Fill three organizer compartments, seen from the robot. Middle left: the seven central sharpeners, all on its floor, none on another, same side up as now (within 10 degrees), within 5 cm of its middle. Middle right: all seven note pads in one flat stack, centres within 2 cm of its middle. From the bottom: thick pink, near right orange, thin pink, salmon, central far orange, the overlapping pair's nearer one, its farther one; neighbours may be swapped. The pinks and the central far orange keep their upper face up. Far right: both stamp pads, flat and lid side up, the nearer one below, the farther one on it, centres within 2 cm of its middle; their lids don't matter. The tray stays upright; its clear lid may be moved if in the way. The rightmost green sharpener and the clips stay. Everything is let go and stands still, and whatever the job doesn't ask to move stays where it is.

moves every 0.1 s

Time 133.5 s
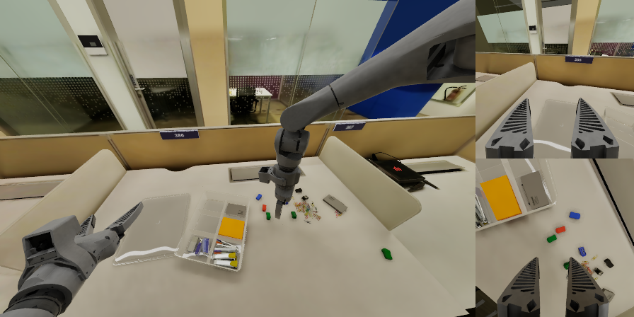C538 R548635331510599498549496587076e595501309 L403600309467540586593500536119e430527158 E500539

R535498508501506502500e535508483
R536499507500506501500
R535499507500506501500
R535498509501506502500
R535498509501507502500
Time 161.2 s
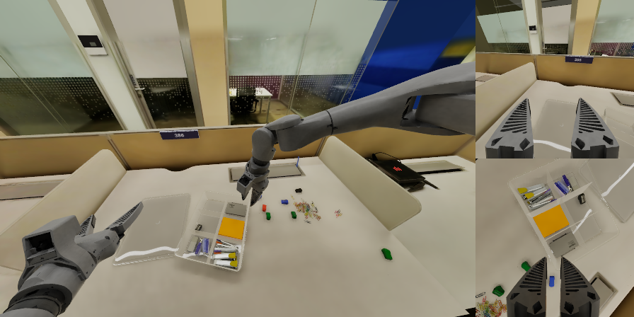C538 R513634340488599502424490565035e599526311 L403600309467540586593500536119e430527158 E500539

R537500516499509499500
R537500517499510499500
R537500517499510498500
R536499516498509498500
R536499515498509499500
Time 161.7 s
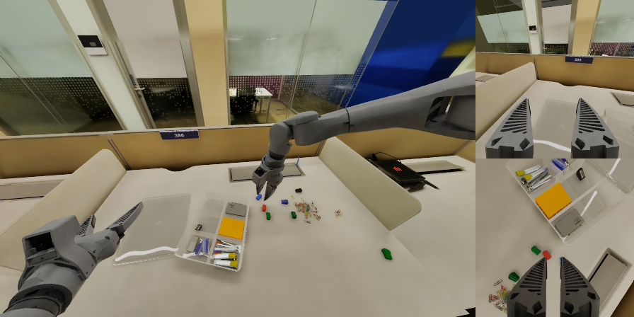C538 R530634348491600501435493576035e608526305 L403600309467540586593500536119e430527158 E500539

R536500515499510499500
R536500515499510499500
R537500515499509498500
R537500515499509498500
R536500515499509499500
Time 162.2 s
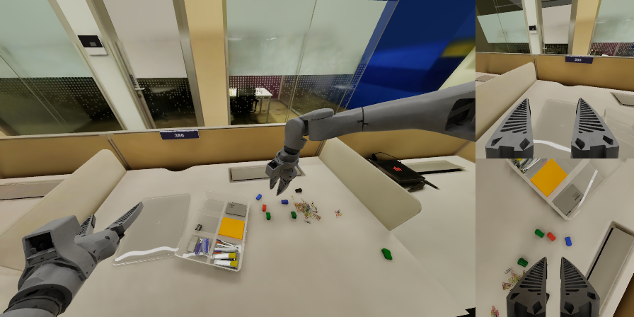C538 R547634355493600501448496585035e614526300 L403600309467540586593500536119e430527158 E500539

R537500515499509499500
R538500515499510498500e507495493
R537500515499510498500e505494495
R534497518500509499500
R534499517500509499500
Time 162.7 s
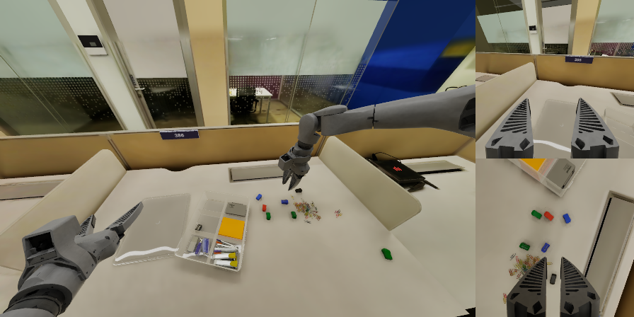C538 R564634363496600501462498593035e617525297 L403600309467540586593500536119e430527158 E500539

R536501513499509499500
R536503512499509499500
R533506510499509499500
R529506508499508499500
R522506505498506499500e498497502
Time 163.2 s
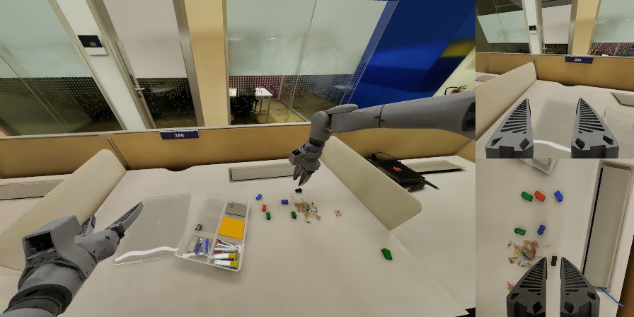C538 R580636369498600500476499597035e618526296 L403600309467540586593500536119e430527158 E500539

R517509503498505499500e497497504
R511507508501504499500
R508508506501503500500
R508509502499503500500
R506508501
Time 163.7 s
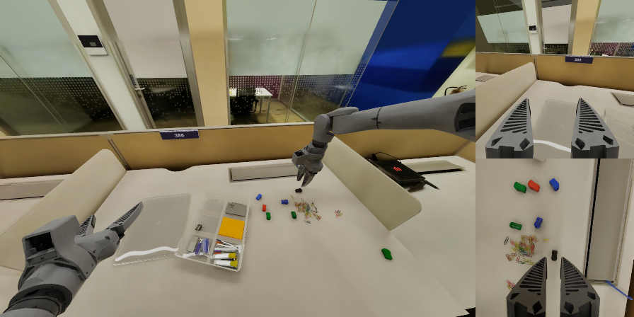C538 R585639372499600500482500598035e617526297 L403600309467540586593500536119e430527158 E500539

R504506500499502500500
R503505500e498496502
R503505501500502500500e497495503
R503502505
R503502504501501499500
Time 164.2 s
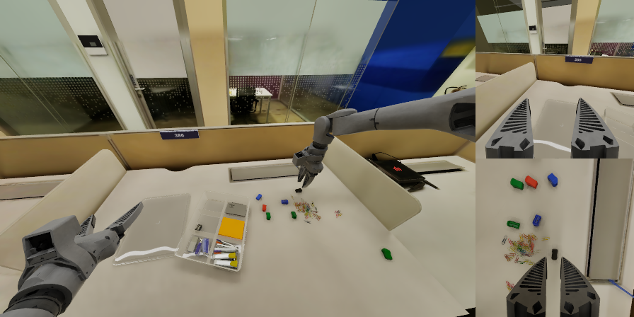C538 R587641372500600500484500599035e616526298 L403600309467540586593500536119e430527158 E500539

R503502502
R502502500
R501502499
R501502499
R501502499
R501502499
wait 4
R500512500500504501500
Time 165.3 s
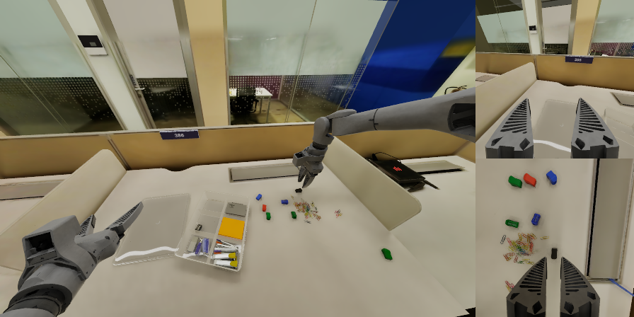C538 R587642372500600500485500599035e616527298 L403600309467540586593500536119e430527158 E500539

R500524500500507501500
R499528500500505500500
R498526500
R498518501
R498511501
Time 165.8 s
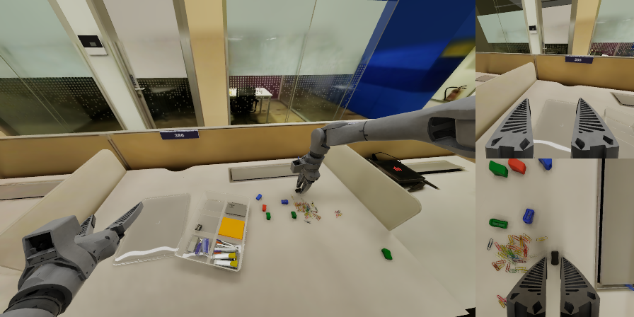C538 R588654372500600500491500600035e614532299 L403600309467540586593500536119e430527158 E500539

R497505502
R496502502
R496500502500500501473
R497499502500500501473
R497498502500499500488
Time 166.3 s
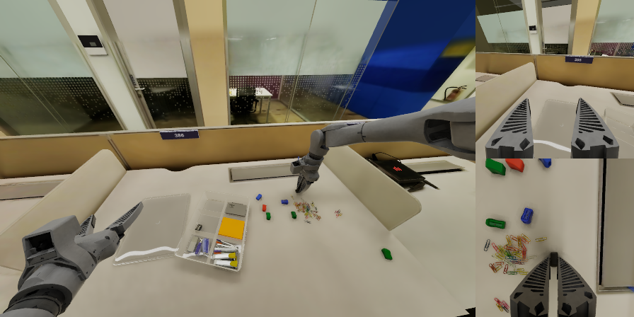C538 R588655372500600500491500600018e614533300 L403600309467540586593500536119e430527158 E500539

R497498501500499500492
R498498501500500500492
R499498501500500500492
R499488500
R499477500
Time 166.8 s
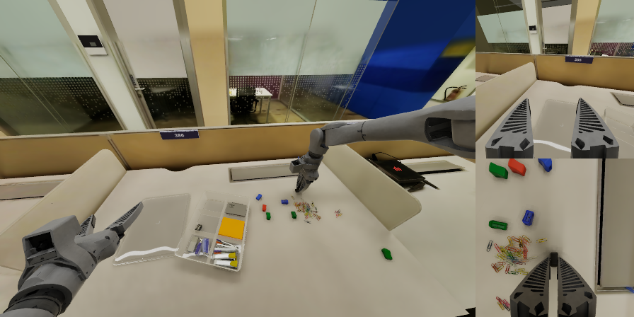C538 R587652372500600499491501600018e614531300 L403600309467540586593500536119e430527158 E500539

R488464497501494501490
R479456493501489502490
R472464491501488502490
R470476492501489501490
R470483489501490501490
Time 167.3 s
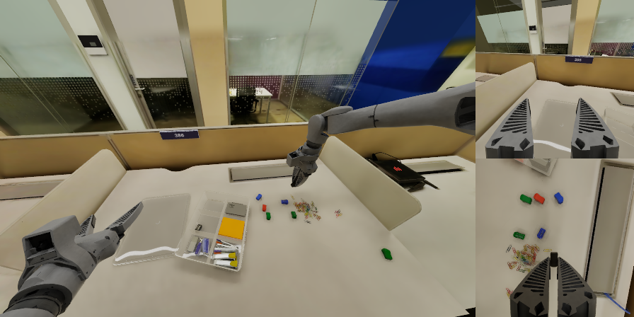C538 R574637368497600500474499597018e616523298 L403600309467540586593500536119e430527158 E500539

R469487489501490501490
R468490489501490501490
R466492490501490501490
R465493491502490501490
R465495491502490501490
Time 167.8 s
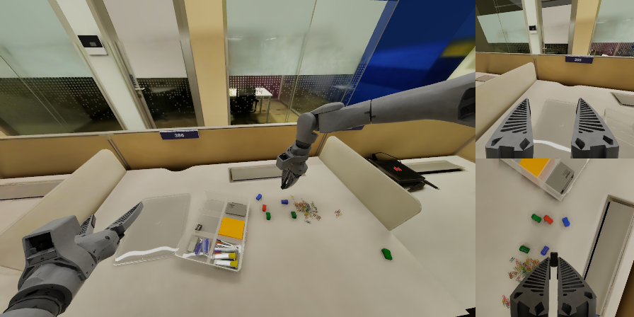C538 R558633361494600500459498591018e614520300 L403600309467540586593500536119e430527158 E500539

R465495491502490501490
R465496491502490501490
R464498491502489501490
R464499490502490501490
R464500489501490502490
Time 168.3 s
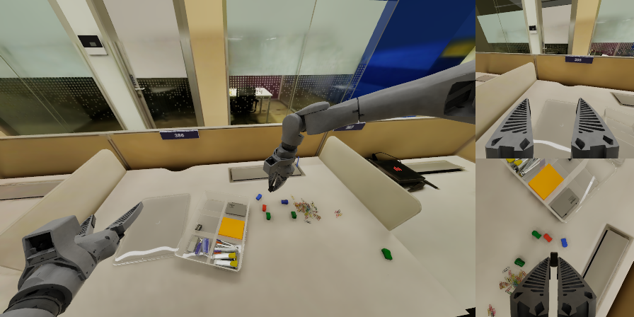C538 R541632356492600501444495583018e609518304 L403600309467540586593500536119e430527158 E500539

R464501488501490502490
R464501487501490501490
R463501486502489501490
R463501487502489501490e486507510
R464502488502490501490e486509510
